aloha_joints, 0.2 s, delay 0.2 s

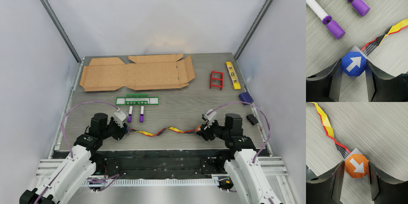R joints -1 31 15 -32 -36 -30, 174 -221 57, 55 58 -60, 71 -71 -3, 38. L joints -19 38 15 -19 21 17, 188 189 52, 54 -56 -63, -71 -71 2, 38. Camera -112 24 853, 50 1 -87, -1 -100 -2
[-0.336, 0.656, 0.261, -0.334, 0.359, 0.298, 0.41, -0.019, 0.539, 0.269, -0.559, -0.634, -0.528, 0.41]

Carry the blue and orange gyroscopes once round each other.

[-0.340, 0.654, 0.295, -0.319, 0.352, 0.287, 0.00, -0.010, 0.525, 0.299, -0.548, -0.620, -0.514, 0.00]
